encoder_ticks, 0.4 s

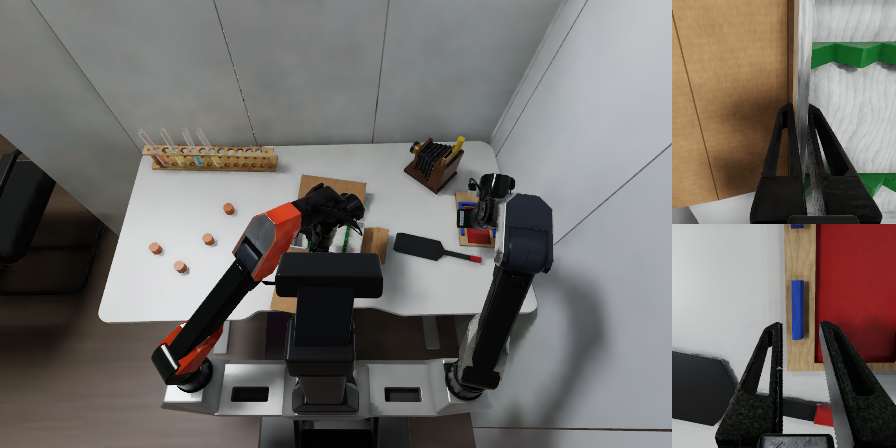R joints -15 115 -58 4 7 -6, 398 -387 71, 43 -2 -90, -5 -100 0, 19. L joints -48 146 -127 75 10 -129, 304 33 51, 1 18 -98, 99 -15 -2, 6. Camera -114 -35 986, 48 2 -88, 2 -100 -1
1883,3353,1384,2093,2133,1980,19,1499,3713,599,2899,2163,582,6

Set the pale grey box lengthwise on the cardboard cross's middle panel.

1883,3353,1384,2093,2133,1980,20,1507,3683,686,2834,2171,590,0
